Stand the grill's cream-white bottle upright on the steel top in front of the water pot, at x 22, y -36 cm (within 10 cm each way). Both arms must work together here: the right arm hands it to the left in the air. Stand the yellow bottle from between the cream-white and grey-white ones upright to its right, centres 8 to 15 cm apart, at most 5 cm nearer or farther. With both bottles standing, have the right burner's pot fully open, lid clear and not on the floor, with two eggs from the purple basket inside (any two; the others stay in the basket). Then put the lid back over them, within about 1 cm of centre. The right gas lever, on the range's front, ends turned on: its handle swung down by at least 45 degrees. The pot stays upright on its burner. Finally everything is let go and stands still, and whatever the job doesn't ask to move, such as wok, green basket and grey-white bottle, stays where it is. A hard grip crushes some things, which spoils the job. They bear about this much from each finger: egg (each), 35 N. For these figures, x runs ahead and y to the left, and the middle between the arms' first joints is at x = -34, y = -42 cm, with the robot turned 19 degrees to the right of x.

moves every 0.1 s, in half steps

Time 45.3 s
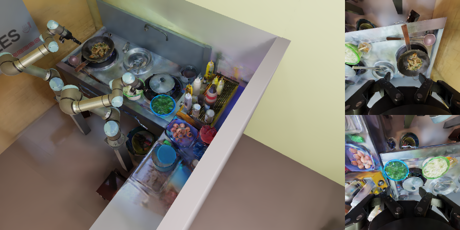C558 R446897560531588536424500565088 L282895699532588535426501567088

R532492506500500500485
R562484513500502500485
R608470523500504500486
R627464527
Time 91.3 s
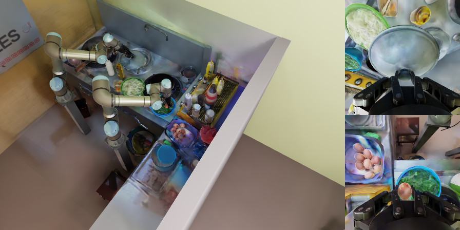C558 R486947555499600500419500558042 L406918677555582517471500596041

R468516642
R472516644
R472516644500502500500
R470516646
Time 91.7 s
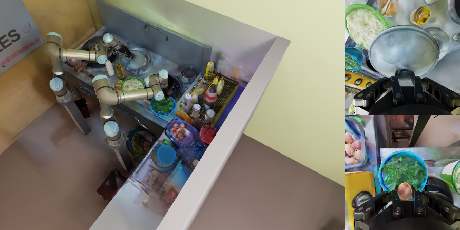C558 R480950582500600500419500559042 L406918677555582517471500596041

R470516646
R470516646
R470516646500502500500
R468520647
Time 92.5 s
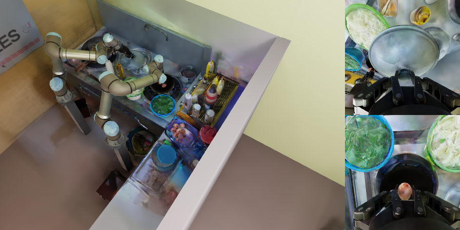C558 R470961631500600500420500560042 L406918677555582517471500596041

R490634541
R498638508
R498624504
R497588499
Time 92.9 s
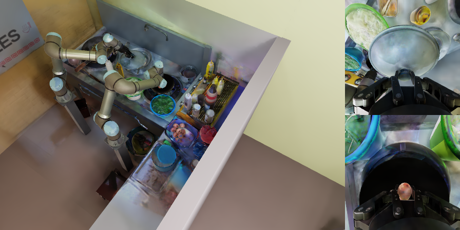C558 R469983634500600500420500560042 L406918677555582517471500596041

R497564499
R497542499
R497542499
R497528499
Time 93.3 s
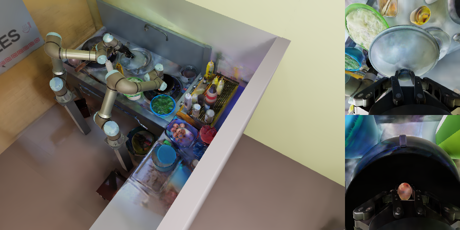C558 R469991634500600500420500560042 L406918677555582517471500596041

R497516499
R498506501
R498506501
R498504501
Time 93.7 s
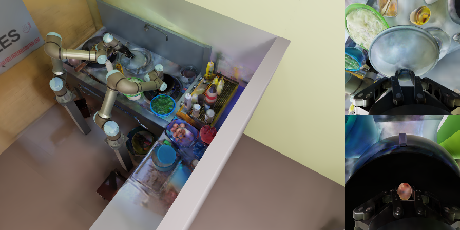C558 R469992634499600500420500560042 L406918677555582517471500596041

hold
hold
R500500500500502500507
R500500500500502500507
R500500500500500500507
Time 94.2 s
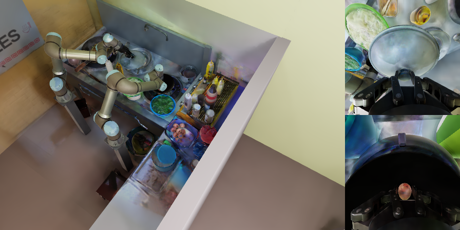C558 R469992634500600500420500561048 L406918677555582517471500596041

hold
hold
hold
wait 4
R500470500
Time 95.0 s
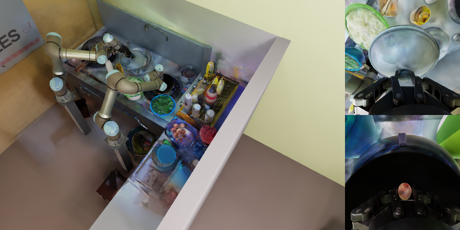C558 R469992634499600500420500560048 L406918677555582517471500596041

R500438500
R502388499
R503364501
R498350485502502499460
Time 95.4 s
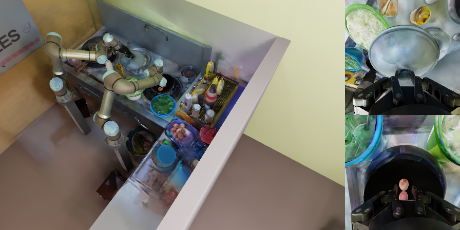C558 R469973634499600500420500560048 L406918677555582517471500596041

R493354469503502501460
R480392423506504501460
R473428392508504505470
R461472362509506506485
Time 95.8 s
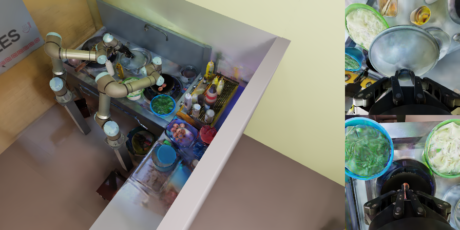C558 R465956620498600503422496562003 L406918677555582517471500596041

R463484361510506505495
R460496355510508505500
R463494356510508505500
R461494357509506506500 L527502486
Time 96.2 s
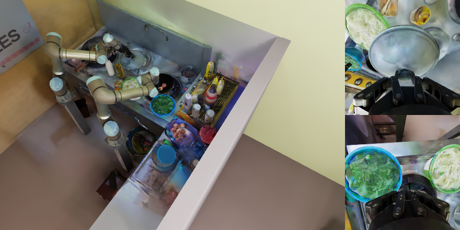C558 R458955594494599509425489565001 L406918677555582517471500596041

R461494357510506505500 L552504475
R461496357510506505500 L591508453
R461496357510506505500 L609512444
R461496357509506506500 L626514434
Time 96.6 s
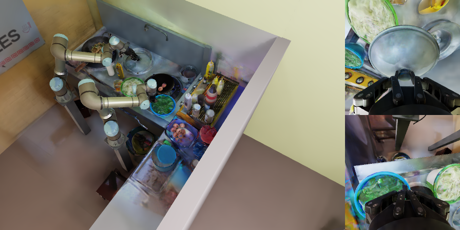C558 R451954568491598516428483567001 L422919668555582516471500596041

R458496356509506506500 L625514437
R459506358511506507500 L625520437
R459516361516504507500 L623524436
R463556384525496510500 L621540437500504500490
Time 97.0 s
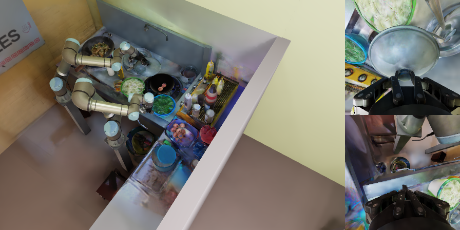C558 R443956542487596524430474567001 L445923657555582516471500596041

R465588406535488511500 L618550439500508500490
R472624444541480512500 L609570444500512500490
R478636464544478510500 L605578445500514500490
R481644495536480508500 L593592449500514500490
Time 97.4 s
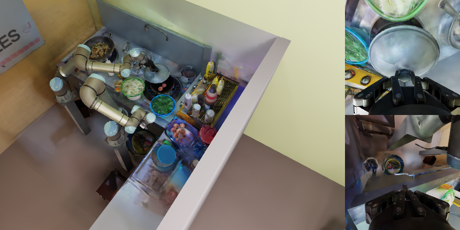C558 R439978532476586545426454549001 L465936646556582512478500598041

R481644507526486505500 L592596450500516500490
R479640527511494503500 L558608469500510500490
R480638536 L533610482500506500490
R483610537 L505588497
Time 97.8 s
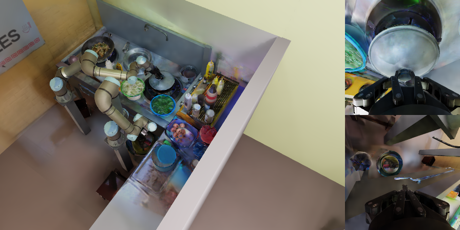C558 R435999536473582550425449542001 L475954641557582509484500599041

R486586530 L503562498
R492542514 L500540500
R495518508 L500536500
L500522500
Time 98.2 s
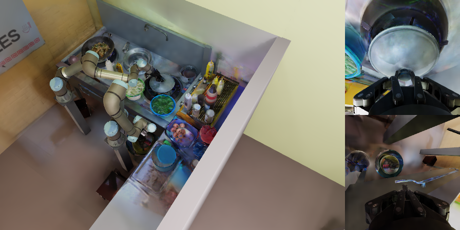C558 R434999539473582550425449542001 L475962641557582509484500599041

L500510500
hold
hold
hold
R492520514 L500502500500500500529
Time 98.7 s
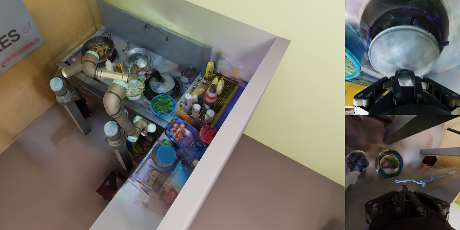C558 R434999539473582550425449542001 L475963641556582509484500599041

R486542530 L500502500500500500529
R477566547 L500500500500500500529
R476574552 L500502500500500500522
R478576540 L485482498500500500510
